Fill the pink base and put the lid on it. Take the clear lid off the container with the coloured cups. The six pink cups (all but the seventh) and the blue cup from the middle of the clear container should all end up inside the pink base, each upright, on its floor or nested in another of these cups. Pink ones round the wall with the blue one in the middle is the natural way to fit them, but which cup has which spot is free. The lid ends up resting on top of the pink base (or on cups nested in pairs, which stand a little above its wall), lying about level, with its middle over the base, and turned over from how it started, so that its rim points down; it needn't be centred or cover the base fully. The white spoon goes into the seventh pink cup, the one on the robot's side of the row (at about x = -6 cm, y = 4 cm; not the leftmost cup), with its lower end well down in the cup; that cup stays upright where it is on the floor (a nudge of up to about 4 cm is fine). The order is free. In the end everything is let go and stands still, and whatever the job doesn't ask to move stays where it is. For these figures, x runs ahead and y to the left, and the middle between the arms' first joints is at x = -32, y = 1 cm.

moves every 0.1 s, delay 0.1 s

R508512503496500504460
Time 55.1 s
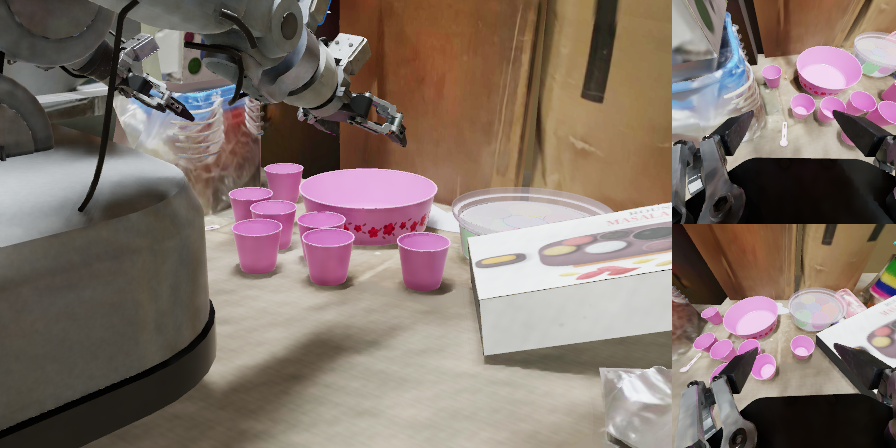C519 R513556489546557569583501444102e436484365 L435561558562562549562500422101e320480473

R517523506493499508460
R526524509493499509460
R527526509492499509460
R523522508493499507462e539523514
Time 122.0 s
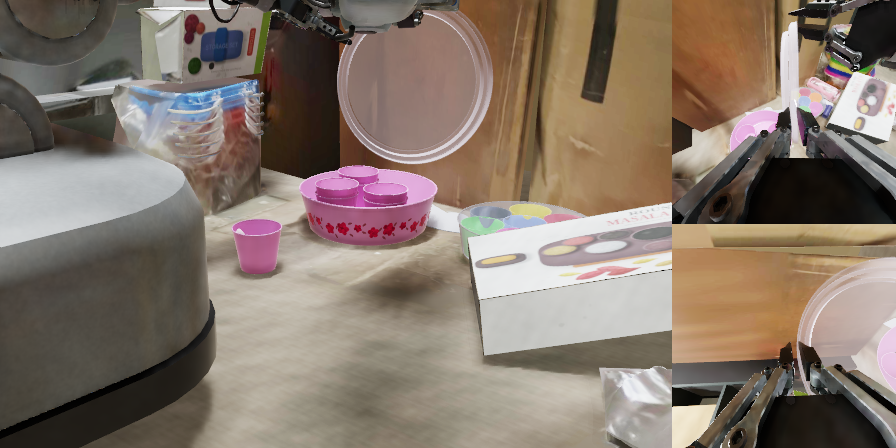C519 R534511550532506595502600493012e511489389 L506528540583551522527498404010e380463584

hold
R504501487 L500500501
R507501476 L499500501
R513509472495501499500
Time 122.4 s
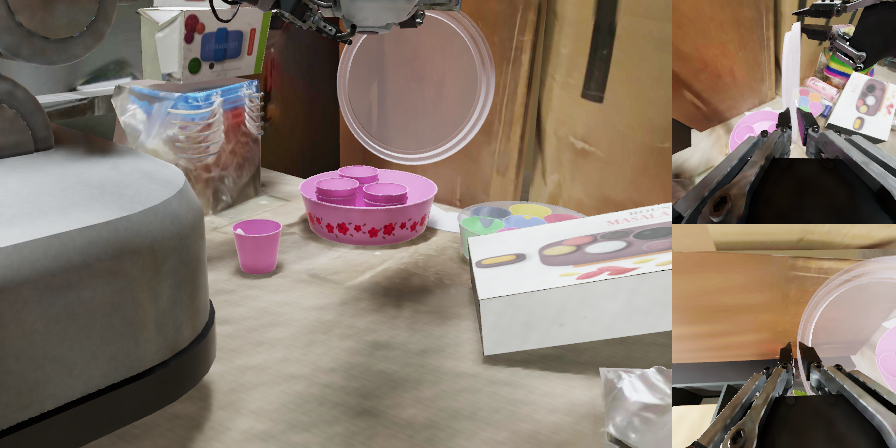C519 R535511545532506595502600493012e512486386 L506528539584550522526498403009e381463584

R517516473491501498500 L499501503
R513510483493501499500 L499501502
R513514490491501499500 L493503502506502499492
R515519494488500498500 L487506502511503499492
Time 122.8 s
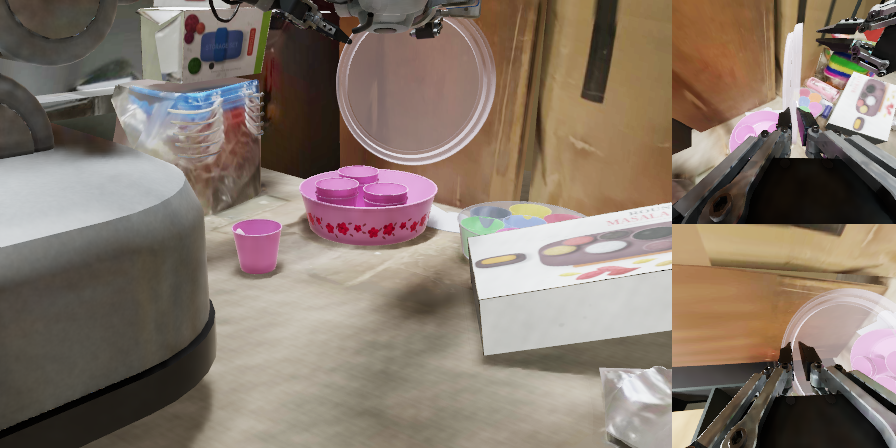C519 R540518537533518593503598480012e514479380 L505527540585548523525502403009e380463584

R520521494486500496500 L479512500514504500492
R520522494485501496500e505497503 L476511498516505500492
R519523494485501497500e504500505 L473513499517505500492
R519521495486501497500 L474513498517506500492
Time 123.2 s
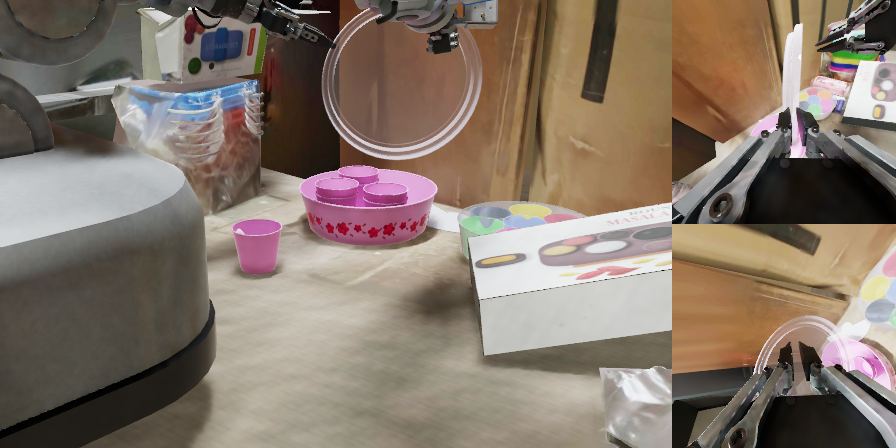C519 R546528534534535587506592461012e517477381 L498529541587541528521521404009e377464583

R521521495486501496500 L474515499517506500492
R520522495486501497500 L474514501517505500492e486506495
R520522495486501497500 L474516501517505500492e485507495
R519522495486501497500 L474516502517505500492
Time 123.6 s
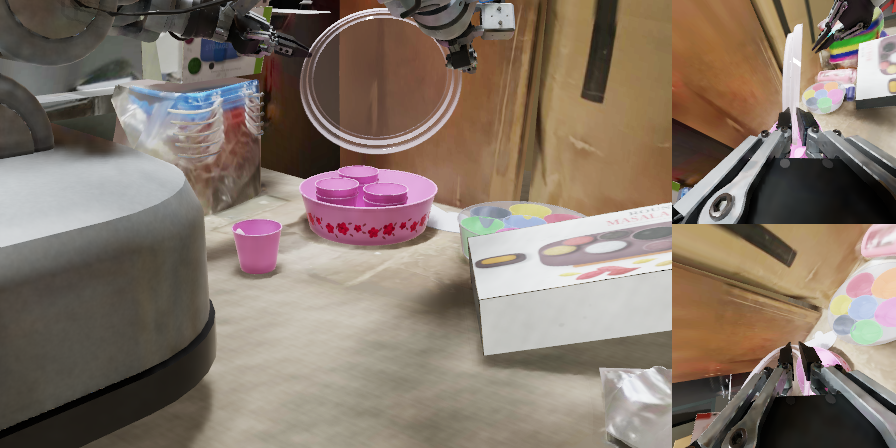C519 R553538531536551578509581442012e520477385 L489533541590531529513544411009e373465582

R519522495486501497500 L474516502518505500492
R519522495486500497500 L474516502518504500492
R520522495486500497500 L474518501517505500492
R521523495485501497500e504511521 L475518501517505500492e484509492
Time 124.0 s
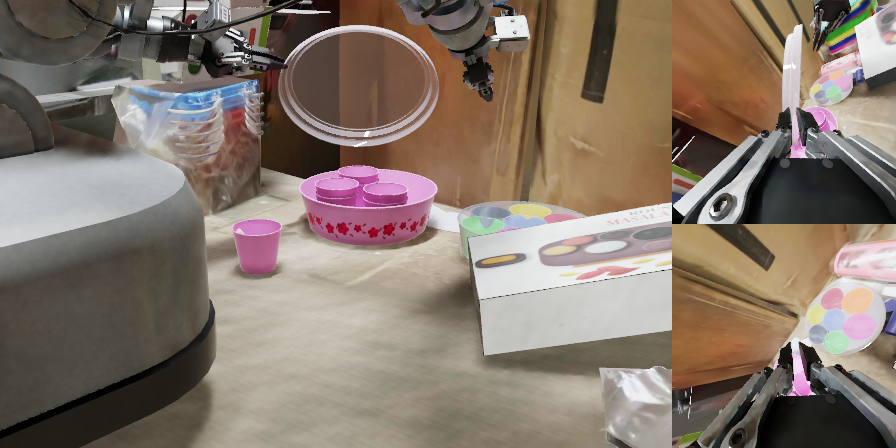C519 R561550528539567563512564424012e523479392 L479538541594520529508567427009e369467580

R520523496485501497500e503513523 L474518503518505500492e481510490
R520522496486501497500 L474519504518504499492
R521523495486501497500 L476519504518504499492
R521524494485501497500 L476521501518505500492
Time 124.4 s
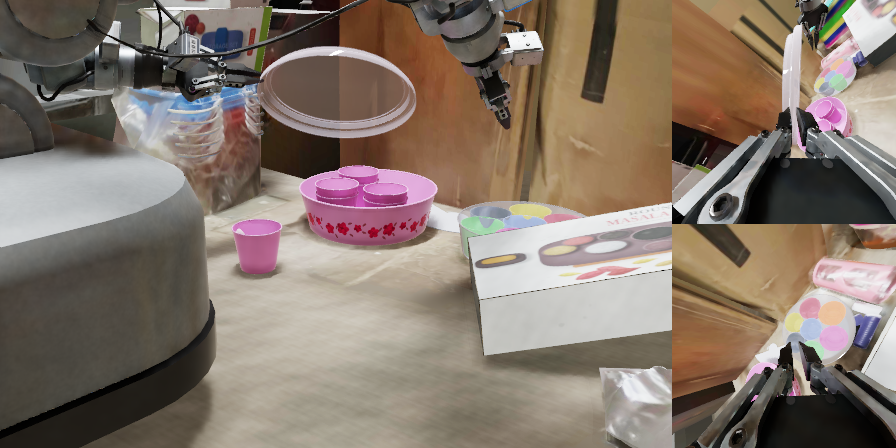C519 R566559525542577549514548413012e524483400 L470543542596512527506582443009e365470578

R521527496486501497500 L476520500518505499492e484511489
R521529497487501497500 L477521501517505499492e480512486
R515520497491501498500 L483517505511502501492
R514521500494501498500 L486514505511502500492
